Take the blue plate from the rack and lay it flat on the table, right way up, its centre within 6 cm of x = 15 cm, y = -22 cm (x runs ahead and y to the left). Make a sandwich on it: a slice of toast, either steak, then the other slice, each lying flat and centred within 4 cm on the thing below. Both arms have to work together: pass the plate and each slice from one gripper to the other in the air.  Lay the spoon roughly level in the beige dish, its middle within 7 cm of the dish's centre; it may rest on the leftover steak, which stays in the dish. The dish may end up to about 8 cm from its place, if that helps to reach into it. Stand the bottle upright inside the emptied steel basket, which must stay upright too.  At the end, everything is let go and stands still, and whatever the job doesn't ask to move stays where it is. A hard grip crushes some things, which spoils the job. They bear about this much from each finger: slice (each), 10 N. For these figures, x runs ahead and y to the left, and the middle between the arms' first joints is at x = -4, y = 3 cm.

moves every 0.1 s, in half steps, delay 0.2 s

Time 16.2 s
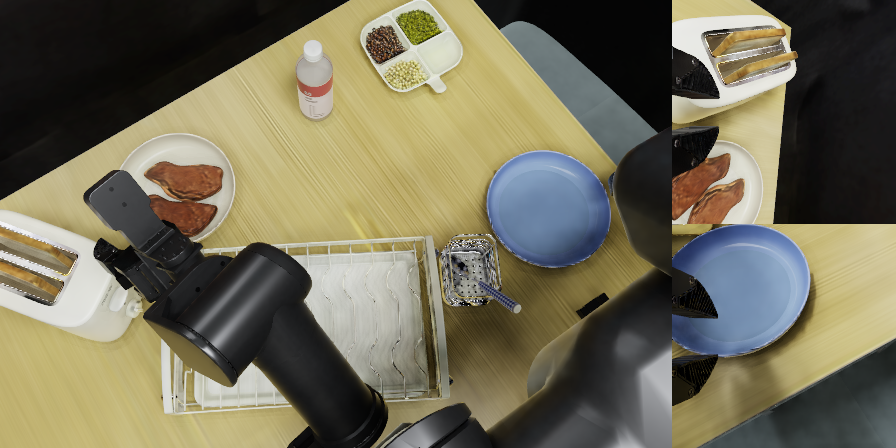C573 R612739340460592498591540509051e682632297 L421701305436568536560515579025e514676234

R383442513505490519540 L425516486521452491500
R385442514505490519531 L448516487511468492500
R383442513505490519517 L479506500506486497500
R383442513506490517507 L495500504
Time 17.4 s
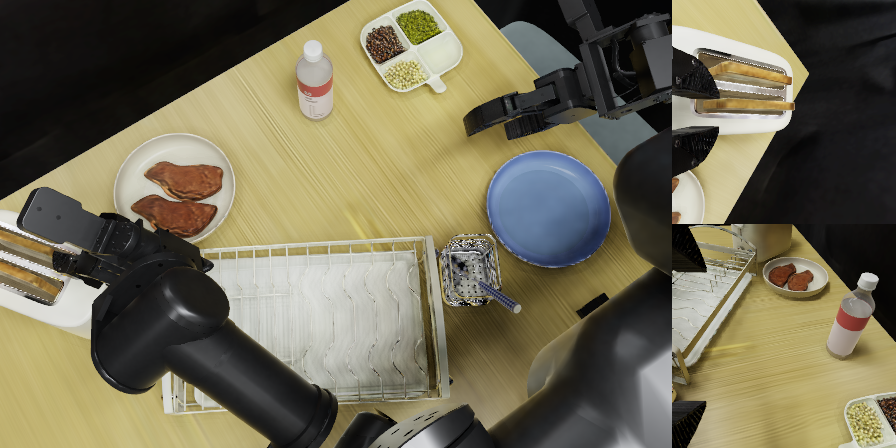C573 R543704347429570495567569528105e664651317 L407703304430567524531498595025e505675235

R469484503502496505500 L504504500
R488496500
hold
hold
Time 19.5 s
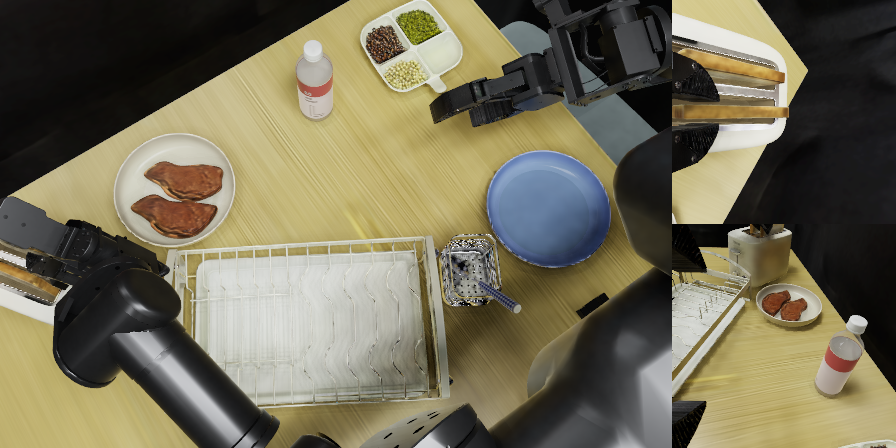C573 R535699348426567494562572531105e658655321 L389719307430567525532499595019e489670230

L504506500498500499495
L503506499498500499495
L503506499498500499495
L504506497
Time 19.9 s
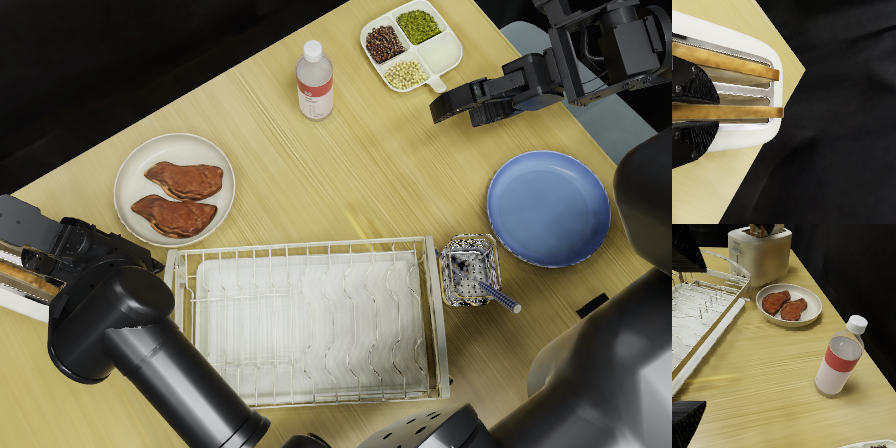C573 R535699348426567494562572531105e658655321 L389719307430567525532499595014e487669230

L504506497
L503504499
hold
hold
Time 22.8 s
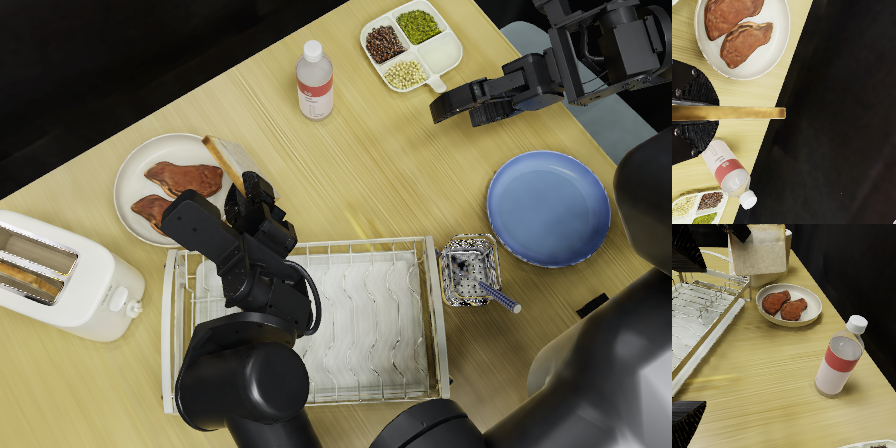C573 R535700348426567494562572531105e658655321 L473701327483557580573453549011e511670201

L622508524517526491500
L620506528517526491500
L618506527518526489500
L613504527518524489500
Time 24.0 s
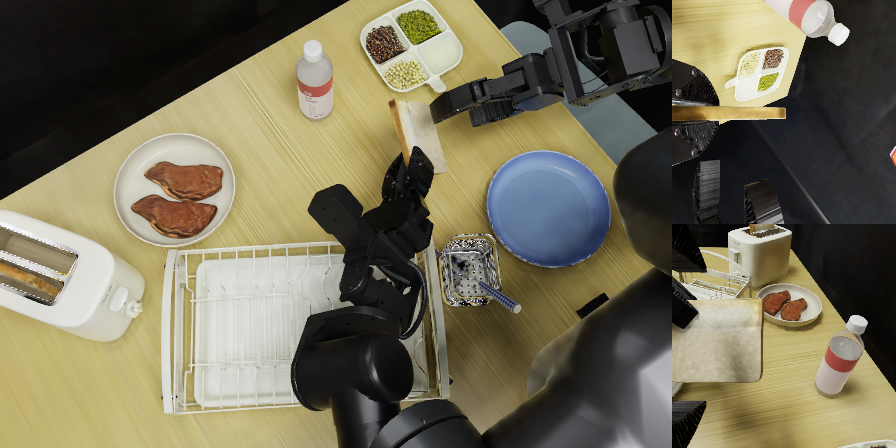C573 R535700348426567494562572531105e658655321 L526705338525535590574432505011e515669197

L491492504
L495494502
L496496503
L497498501
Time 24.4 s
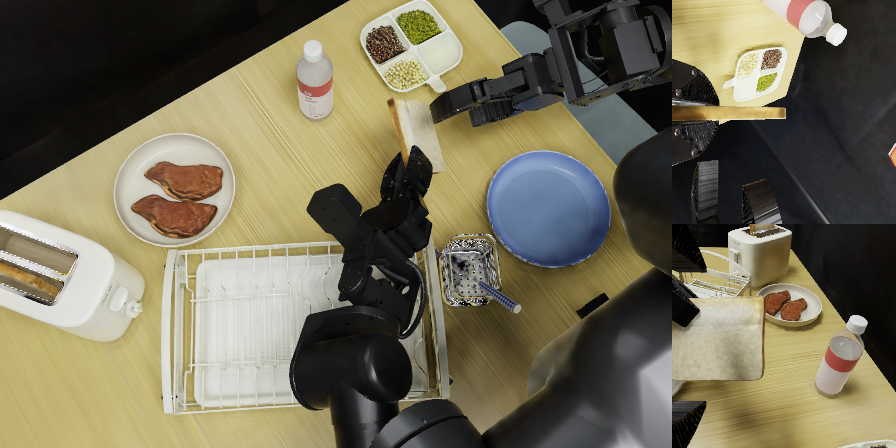C573 R535700348426567494562572531105e658655321 L525704338525534591574433505011e515669197

hold
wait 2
R484514500
R469528499502500501500
R461528496
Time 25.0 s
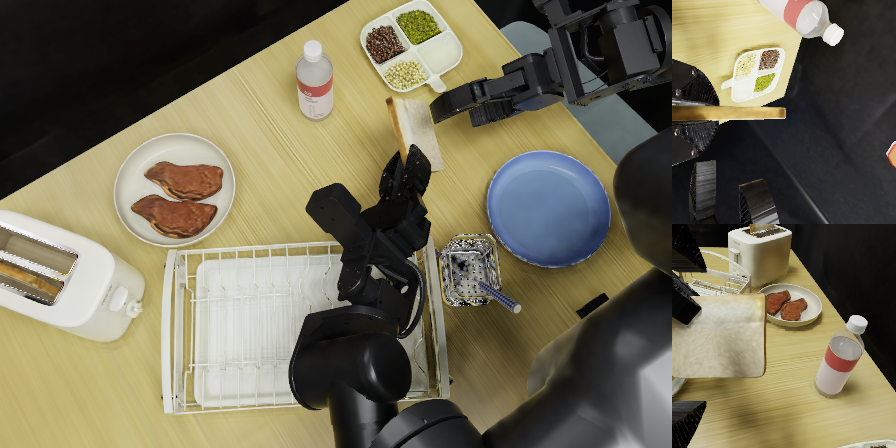C573 R534701349426567495563572531105e656656321 L525704339525534591574433505011e514669197

R463526497502498501500
R466524499
R470522497
R472520496
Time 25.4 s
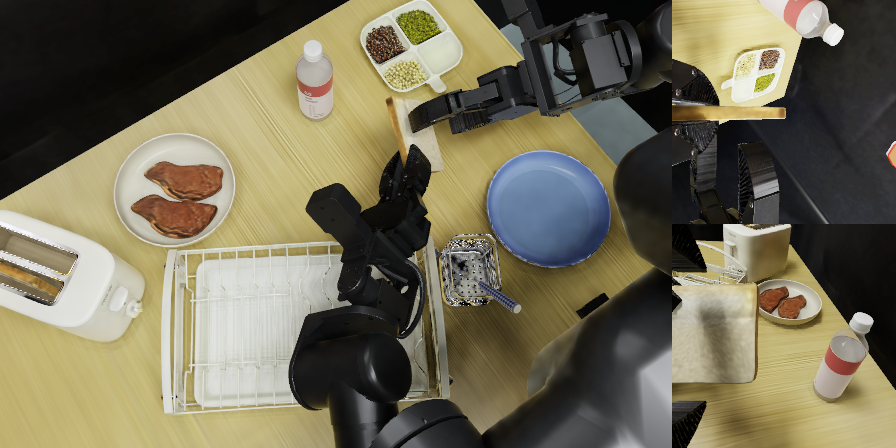C573 R527707348426567495562571532105e650660321 L525704338525534591574433505011e514669197

R472520496
R482510499499500502495
R493500501499500502495
R498498503500500500495
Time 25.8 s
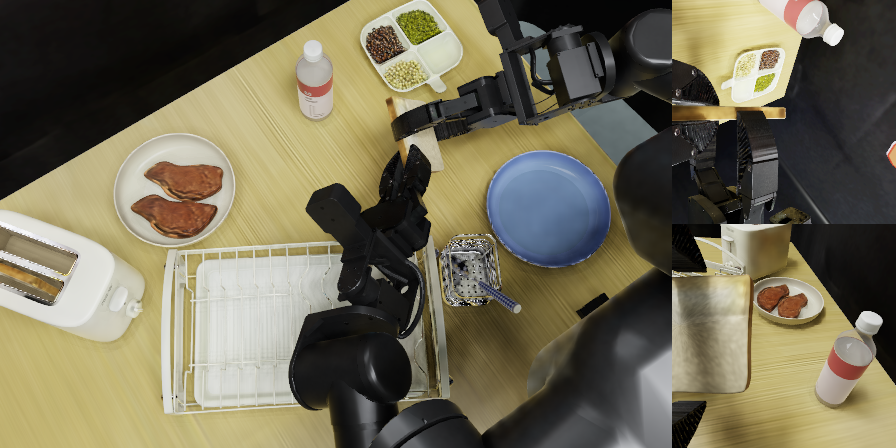C573 R522711347426567495562572532105e646663321 L525704338525534591574433505011e514669197

R499498502500500500495
R500498500500500500495
R500498500500500500495
R500498500500500500495
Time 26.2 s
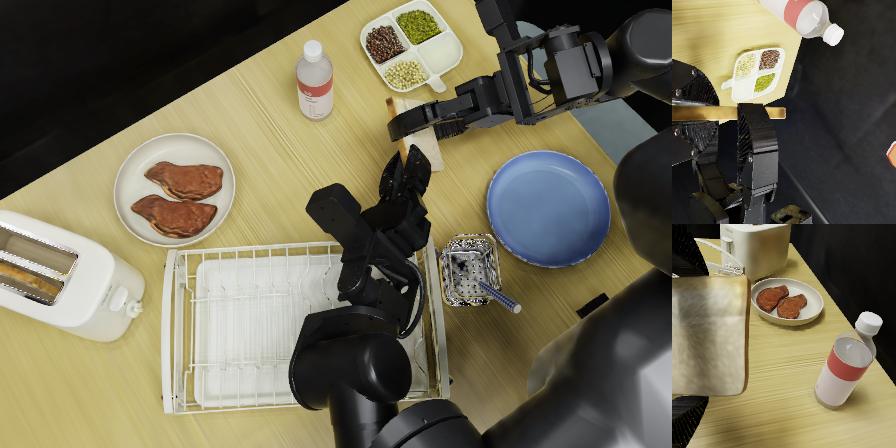C573 R522711348426567495562572532098e645663321 L525704338525534591574433505011e514669197

R500500500500500500495
R500500500500500500495
hold
hold
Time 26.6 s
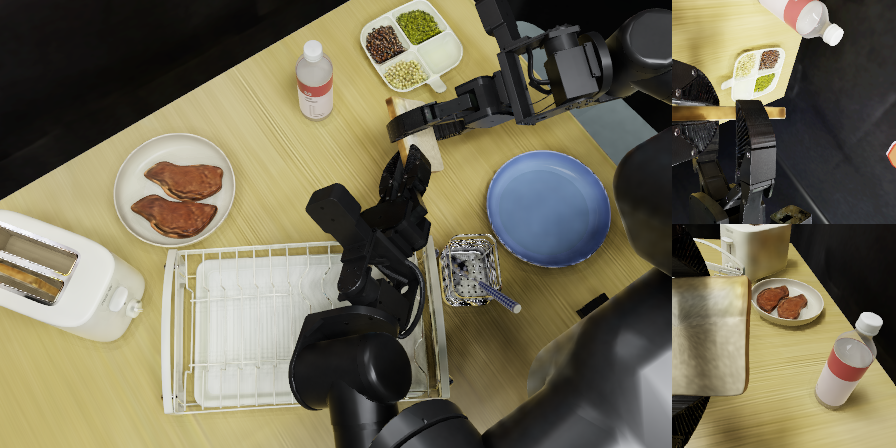C573 R522711348426567495562572532093e645663321 L525704338525534591574433505011e514669197

hold
hold
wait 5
R500500500500500500495 L500500500500500500519
R500500500500500500495 L500500500500500500519
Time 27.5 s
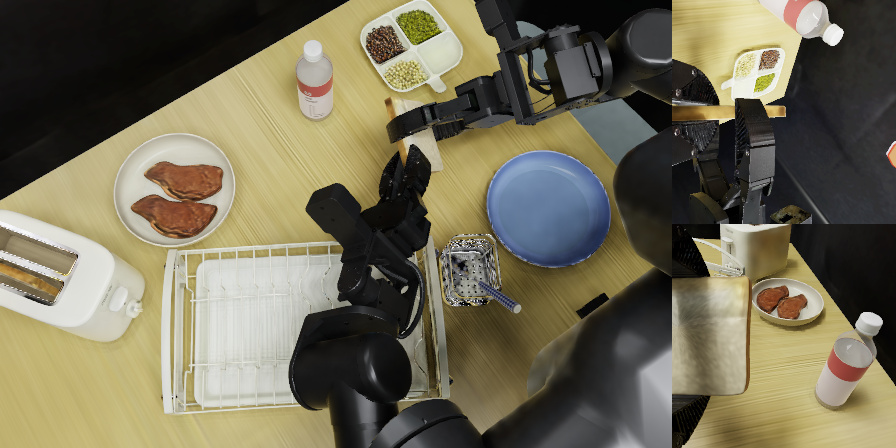C573 R522711348426567495562572532091e645663321 L525704338525534591574433505011e514669197

R500500500500500500495 L500500500500500500514
L500500500500500500505
hold
hold
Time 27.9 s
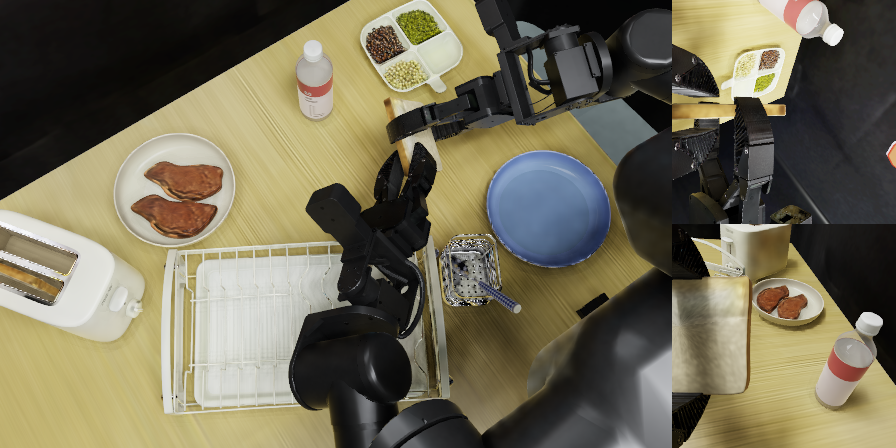C573 R522711348426567495562572532088e645663321 L525704338525534591574433505029e514669196

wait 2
L495492481
L489484462
L474480444498498503500
L465476435495496504500
R515506502503494495500 L439490473485490515495
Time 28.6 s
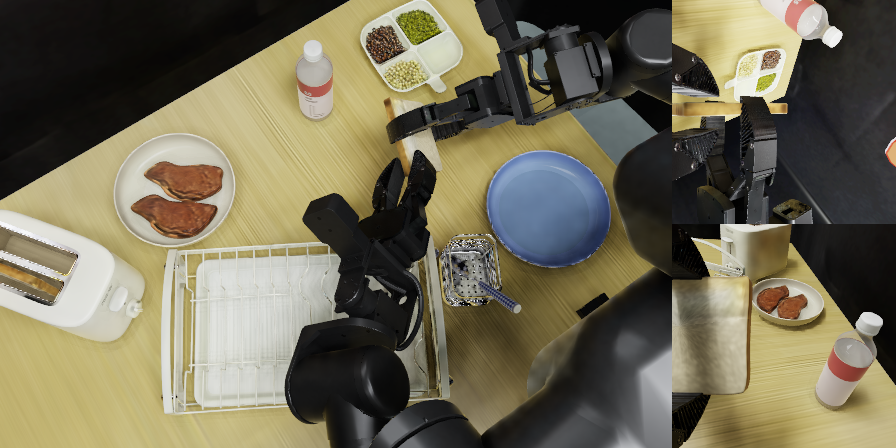C573 R522711348426567495562572532088e646663321 L523701332525534591575433505029e513667193

R530512503508486490500 L417506513475484525495
R553522507513476480500 L405502548474482531495
R569528508516468475500 L402502560474482531495
R576528512519466474500 L404504565474482531500
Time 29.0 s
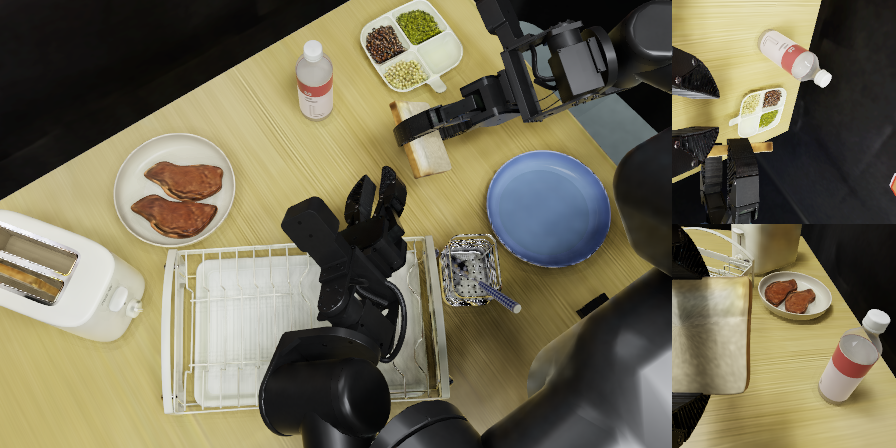C573 R528713347432572490563565542088e647660326 L508703330509553584582448524025e509667196

R577530513520464472500 L404510565471482532500
R578530512518464471500 L407520565472484530500
R579530514520464472500 L406528562472484530500
R580530513520464472500 L409552552470482529500
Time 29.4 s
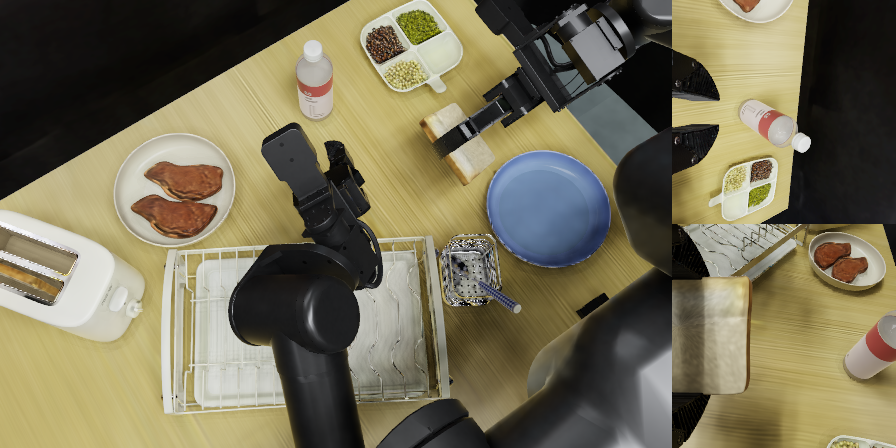C573 R544719348451586485560546566088e648653335 L488707342484570570587476544021e504674219

R577528509518464471500 L414564551473484528500e457486593
R577530511518464471500 L427584537476486523500e455480569
R577530511518464471500 L429594525477488521500
R580534504517464473500e501468528 L438602516478490520500
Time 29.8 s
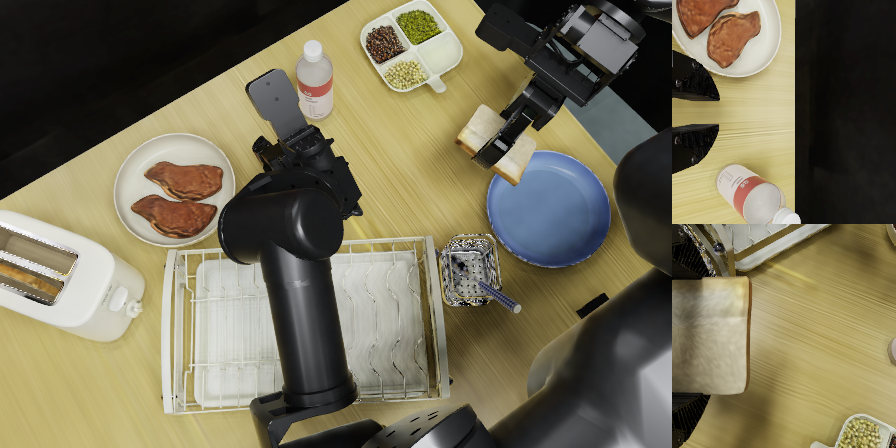C573 R561726350474596488546524585088e647647341 L470720351461576552582503557021e499673239

R582540500519462474500e504468525 L446598518481490517500
R583564482516466475500 L462578511486492513500
R574582461512472479500 L473556508489496508500e486482542
R560596437505484487500 L485526506494498503500e479484525
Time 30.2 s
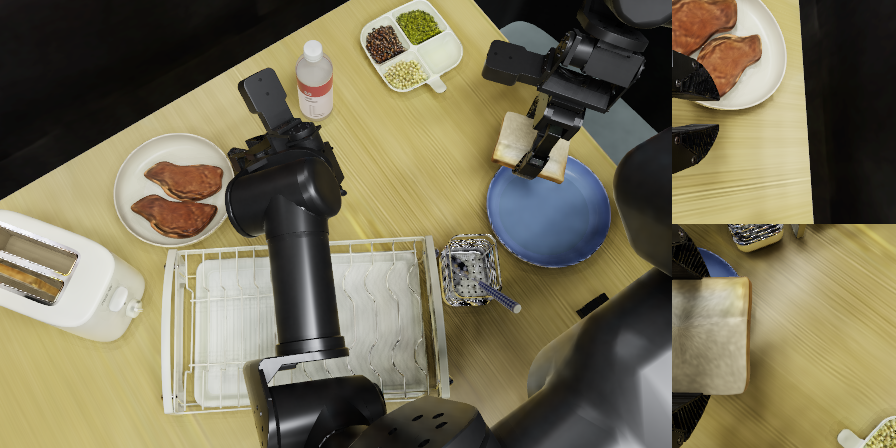C573 R577735351494600498526503597088e647645344 L458740353448577538576521561021e496670250

R541602427498494495500e513516477 L489504503
R530588434e505514482 L496498503
R529572452
R515552474
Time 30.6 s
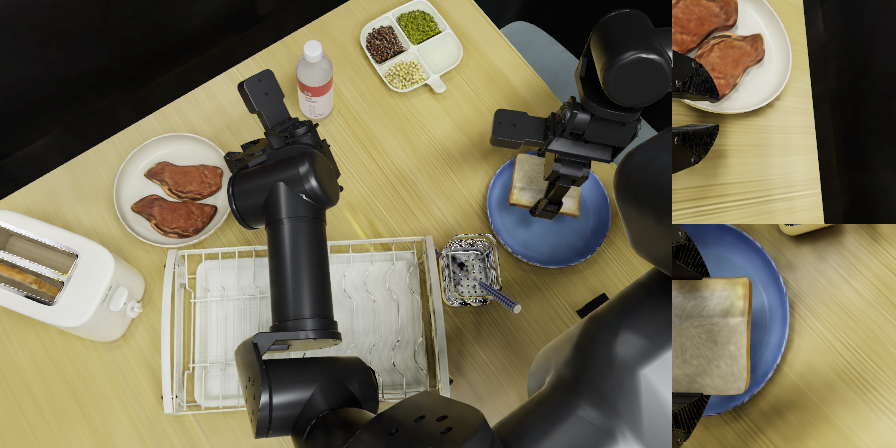C573 R586754340500600500519500598088e648648340 L457743354447577536576524561021e494668254

R508540482 Le480492498
R503532495 Le476490498
R500532496 L493498501
R500520496
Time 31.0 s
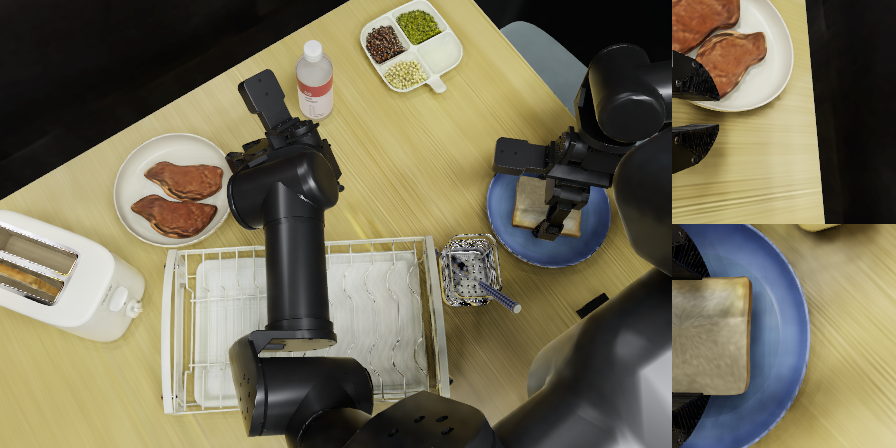C573 R588763337500600500519500598088e648650338 L456743354447577536576524561021e493667254

R500506496
R498502499500500500517
R498502499500500500517
R498502499500500500513
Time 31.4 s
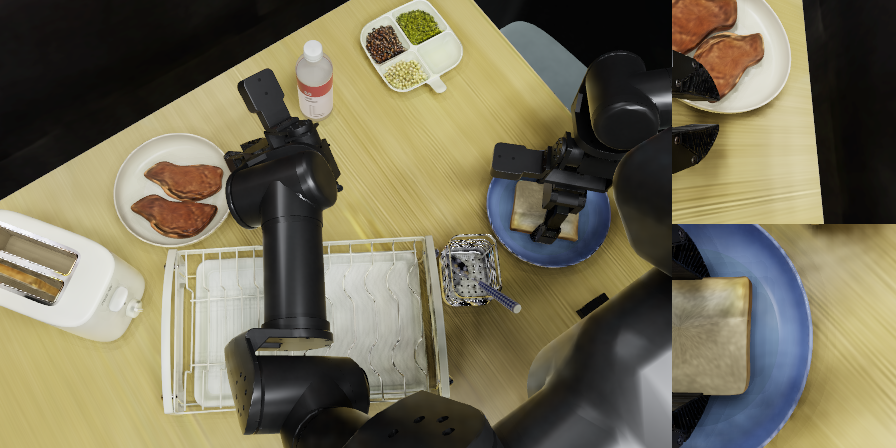C573 R588765336500600500519500598091e647651338 L457743354447577536576524561021e492667254

R500502500500500500506
hold
hold
hold
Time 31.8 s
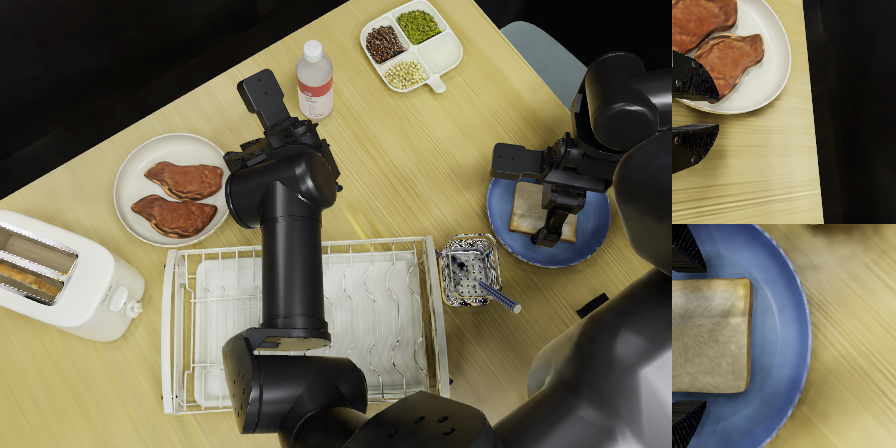C573 R588765336500600500519500598105e647651338 L456743354447577536576524561021e491666254

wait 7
R500478500 L489516508
R500458500 L478530515
R499432513 L474538518
R499416522 L473538519
R497402542 L477534517
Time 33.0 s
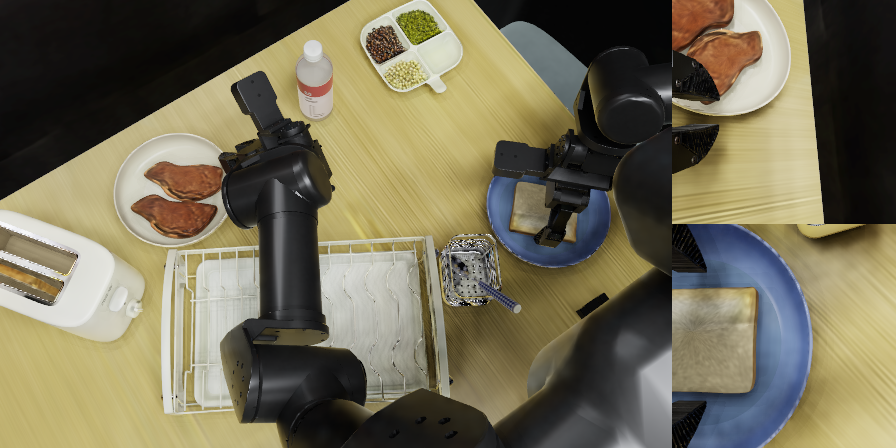C573 R589758335501600498519501598105e649648339 L452748357447577536576524561021e492665258

R496396557 L480528516
R495416554 L485524515
R496438544 L484522512e501476539
R500468521e504472518 L493514508499500502479e498484524
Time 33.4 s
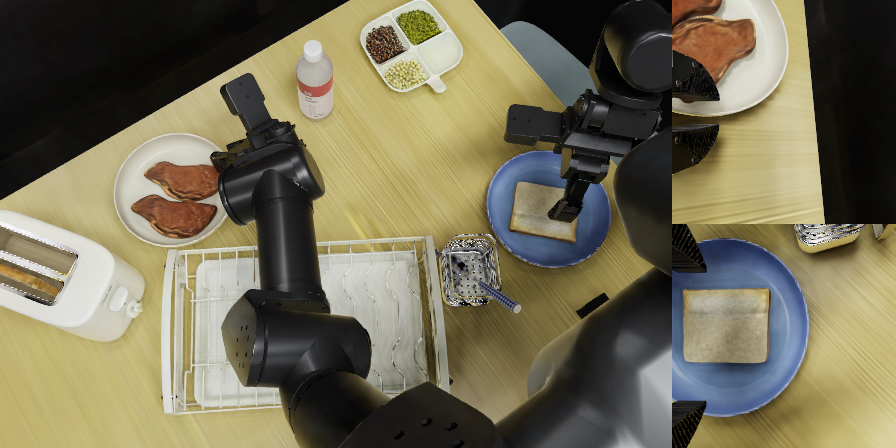C573 R588740343501600499519501598105e652642343 L447755360447577536575524561021e493661266

R498488515e502480513 L495502504500502504479
R503498504 L505500503500502500487
R503498504
R503498504 L501498503
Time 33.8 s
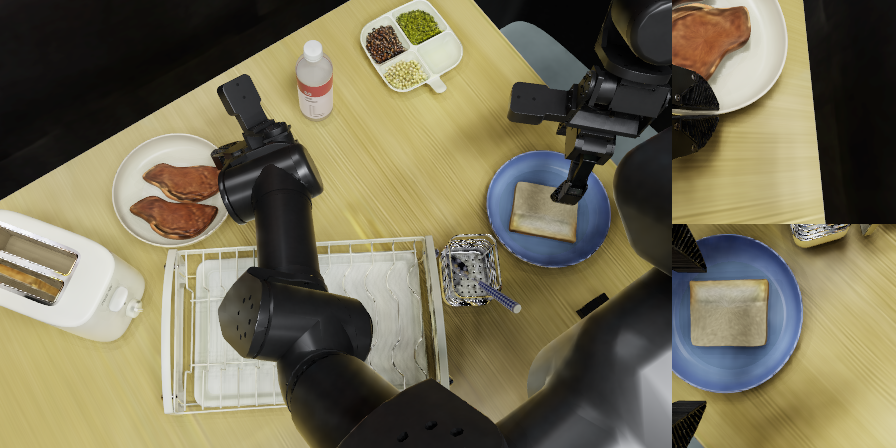C573 R588736345500600499519501598105e652638345 L446757360446577535575525561003e493659270

R501498503 L501498503
L501498503
L501498503
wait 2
L503492499500504500497
L506486497500508500497
L515492485500518500497
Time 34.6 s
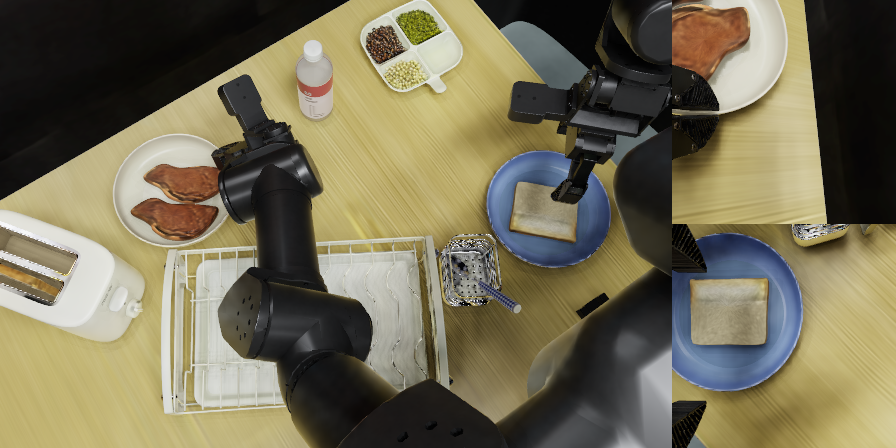C573 R588736345500600500519500598105e652638346 L447756361447577536576524560003e491660267

L527500476500530500497
L533506470500534500497
L530506471500534500497
L529504473500534500497
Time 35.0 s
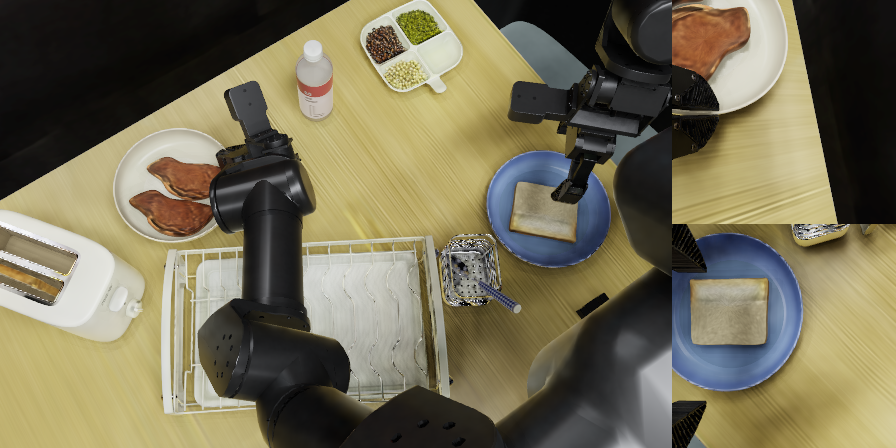C573 R588736345500600500519500598105e652638346 L451754358455576546586524545003e485662257

L526504471499534502497
L521508475497526501497
L516512479497518501497
L509508489500510500518
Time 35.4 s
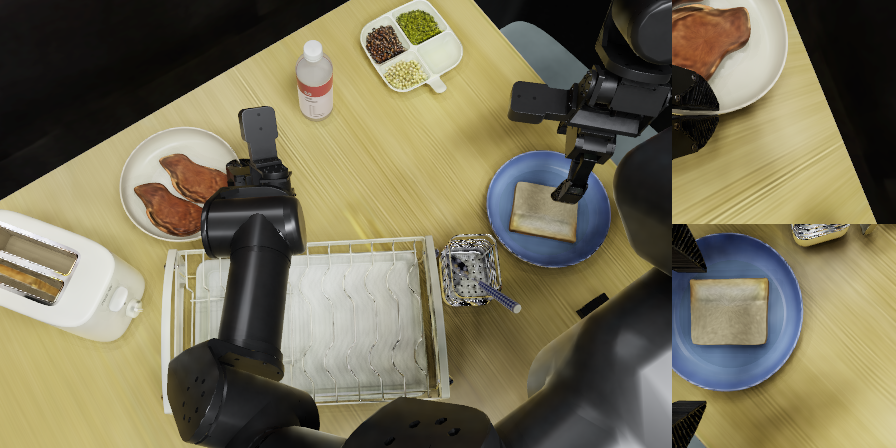C573 R588736345500600500519500598105e652638346 L456755353466577555594524524003e479662247

L501506494500502500518
L501504498500500500514
L502504497500500500506
L502504497
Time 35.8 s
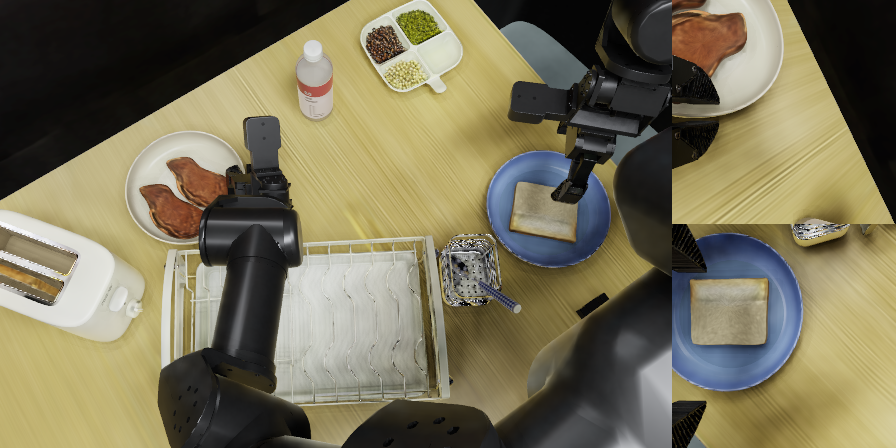C573 R588736345500600500519500598105e652638346 L457755352468576556595524521019e478662245

L503506495
L502504497
L501504498
L506486485
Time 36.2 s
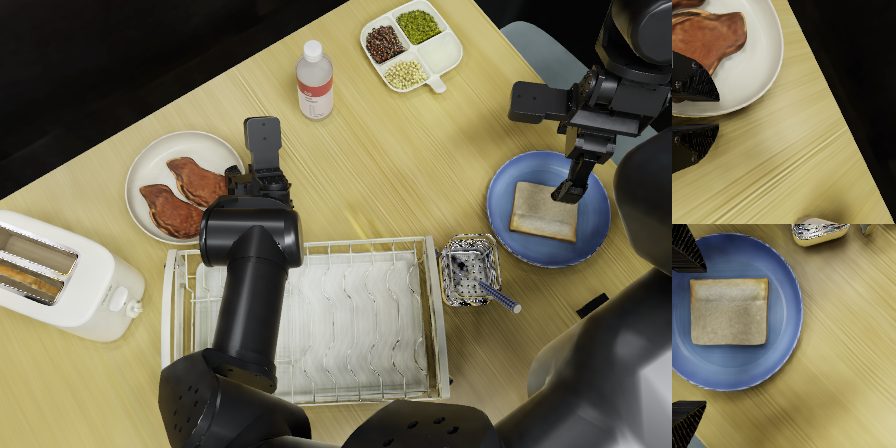C573 R588736345500600500519500598105e652638346 L457756352468576556595524520020e477662244

L514468476
L515454469501490498540
L515448469503480495540
L507458479507468492540
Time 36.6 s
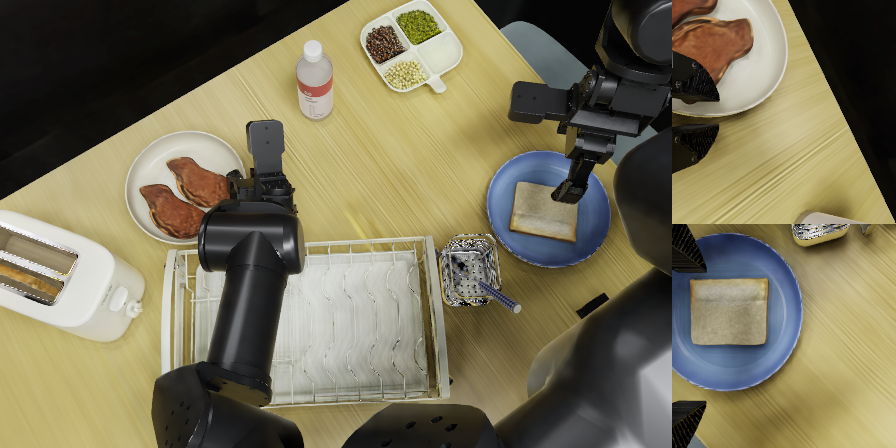C573 R588736345500600500519500598105e652638346 L458750347466576555594525524031e476662240

L495470488507458492530
L496480495508454490518
L494480499508454490509
L491486495508454490500
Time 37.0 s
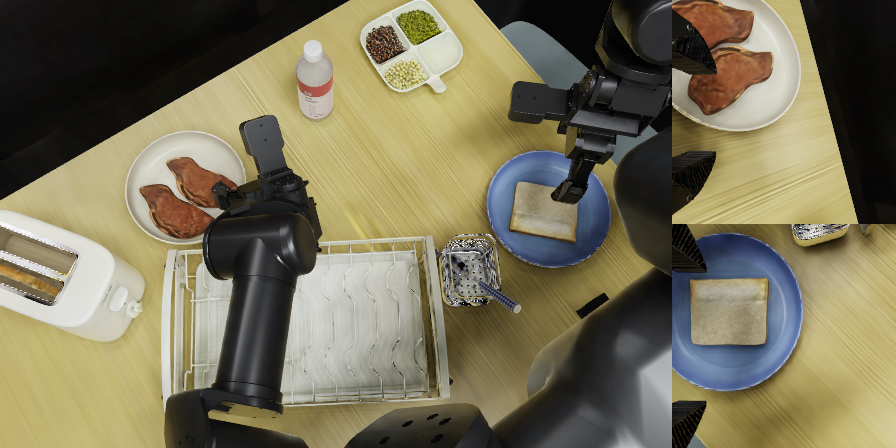C573 R588736345500600500519500598105e652638346 L458743344455576547584519550076e481665237

L490490497508454490500
L490498497508452490500
L488500500508452490500
L490504501506454490500
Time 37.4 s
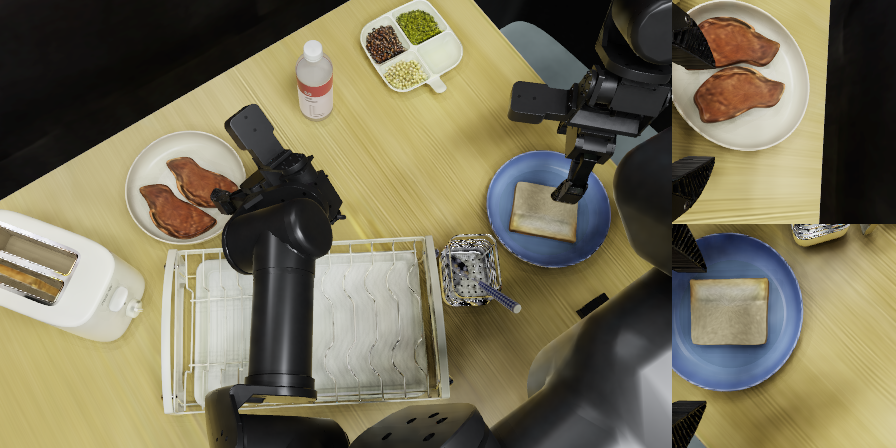C573 R588736345500600500519500598105e652638346 L456741343445577534563511577078e490669241

L487506502506454490500
L486506504508454490500
L485506503507456492500
L489504503506466494500
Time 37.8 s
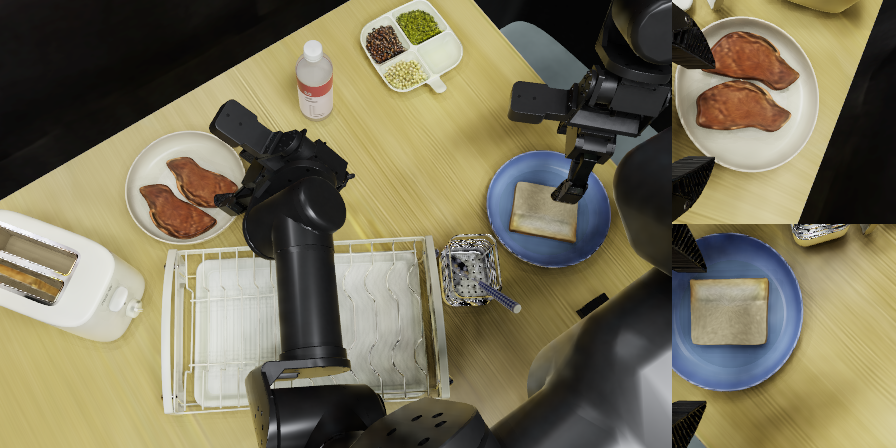C573 R588736345500600500519500598105e652638346 L454742343442579518534503594078e498671249

L491502504505476496500e493488528
L493500501501488498500e485490515
L492496502
hold
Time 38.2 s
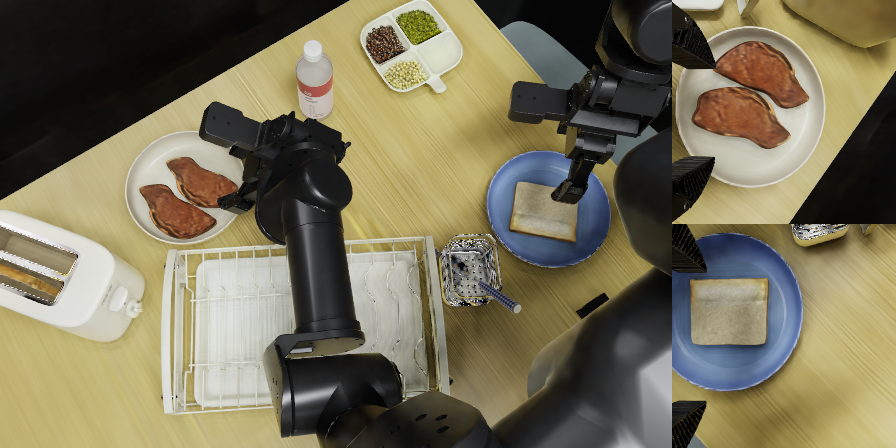C573 R588736345500600500519500598105e652638346 L452743343442581510516500599078e501670255

hold
hold
L485518503
L470538504
L462546502
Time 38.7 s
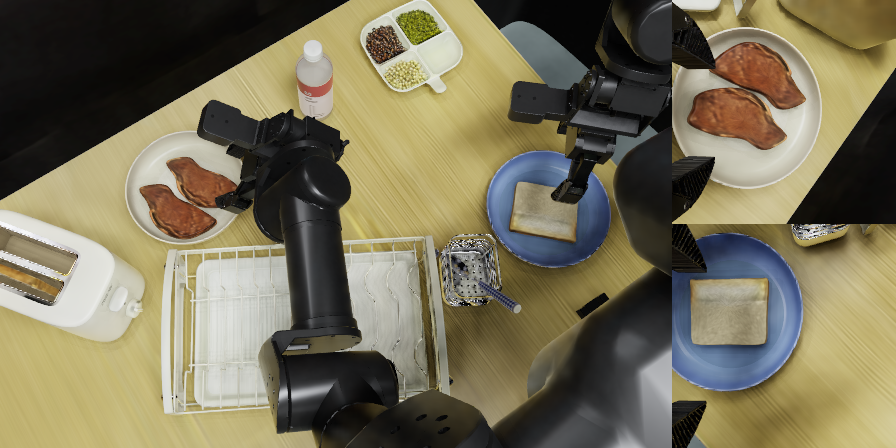C573 R588736345500600500519500598105e652638346 L451744344442581510517500599078e500668257

L460546505500500500500
L466538504e479476534
L471530502e480476532
L470526504
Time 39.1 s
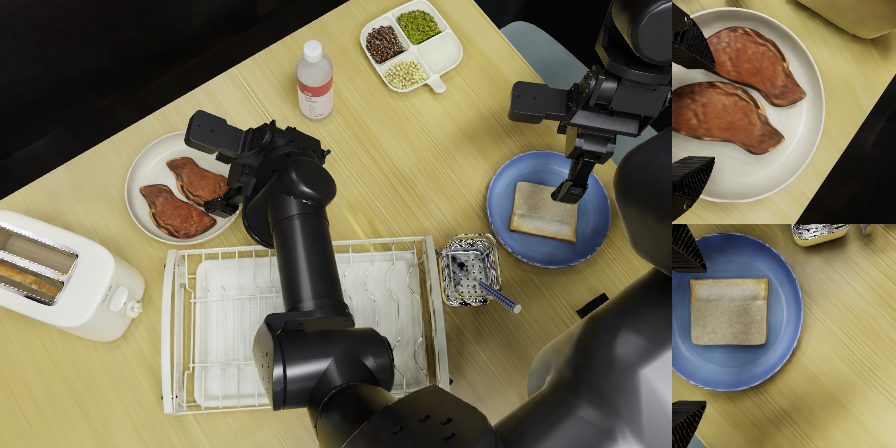C573 R588736345500600500519500598105e652638346 L445754344443582510516499599078e498665263

L476528505
L488524505
L495516504
L497510501
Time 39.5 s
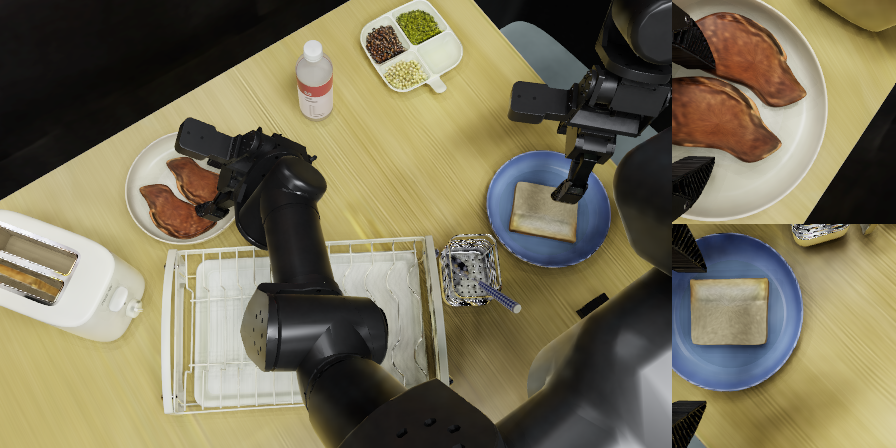C573 R588736345500600500519500598105e652638346 L440759345442581510517500598078e497660270

L497502498
L498500499499502502460
L498500499500500500460
L498502499500500500460
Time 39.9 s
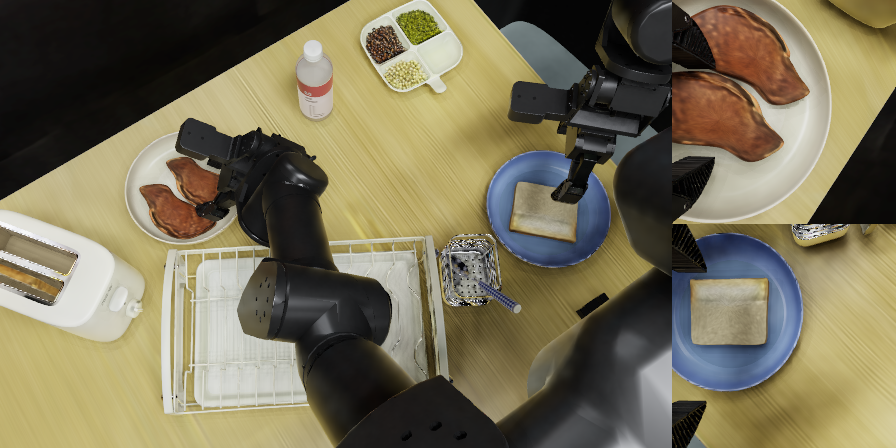C573 R588736345500600500519500598105e652638346 L440760346442581510517500598070e498657274

L499502497500500500460
L499500497500500500460
L501500498500500500460
hold
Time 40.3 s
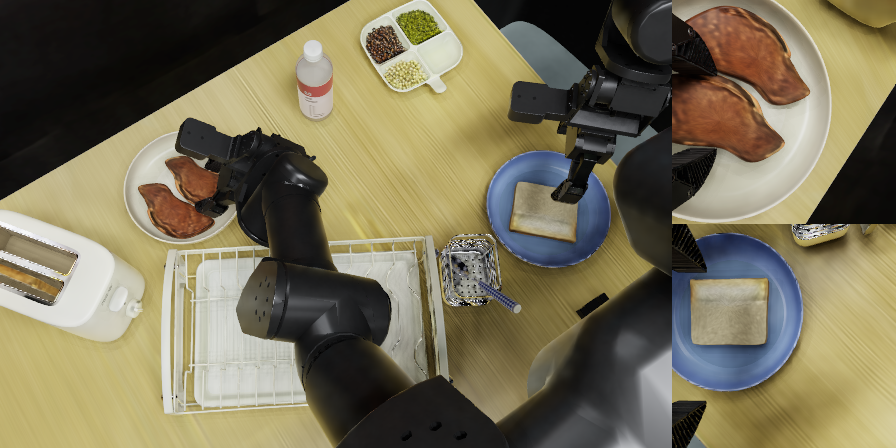C573 R588736345500600500519500598105e652638346 L440760346442581510517500598065e497658274

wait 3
L500482500
L500464500
L504442505503504499490
Re501484510 L512428507503508499490
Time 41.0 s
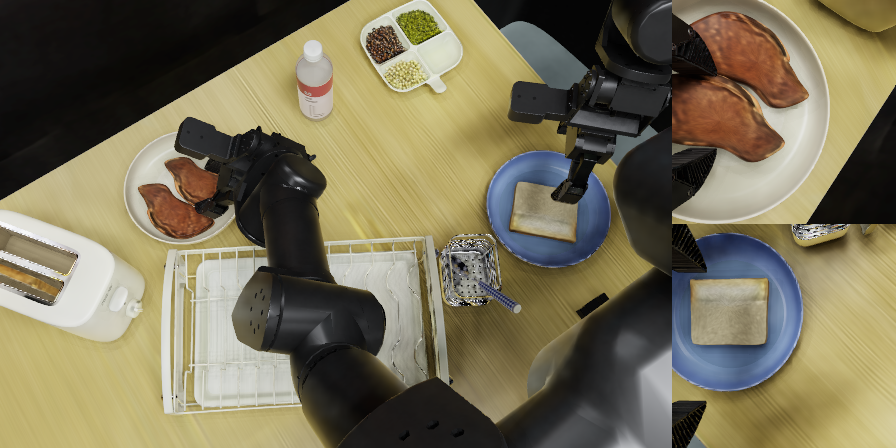C573 R588736345500600500519500598105e652637346 L440757345442581509517501599065e494660268

Re500482512 L517402510503514499490
L526382510503518499490
L534374512504524500490
L545378509504530500490
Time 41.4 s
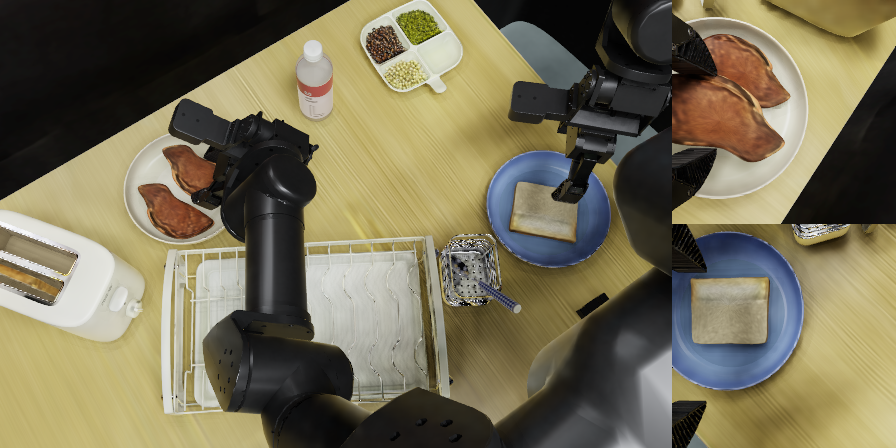C573 R588736345500600500519500598105e652636347 L443739345444581513525502597064e486663255

L560402508503540502490
Re499484511 L569422508503548502490
Re500482512 L579452503502550501490
R503498502 L578468504502550501490
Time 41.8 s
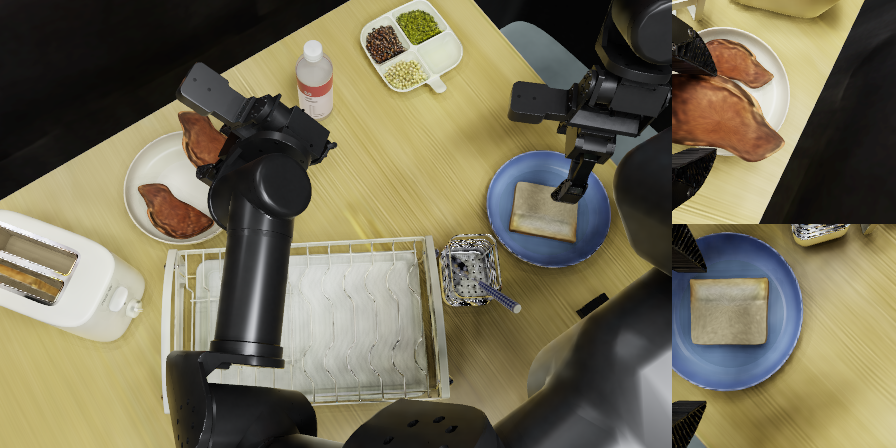C573 R588736345500600499519501598105e652635347 L455719346450581529551501586064e477662244

R485486503500496509473 L579484503500550500490
R468474508500490516473 L576488503502550501490
R443454516500484525477 L576490503502550501490
R423438519499478534489 L576490503502550501490
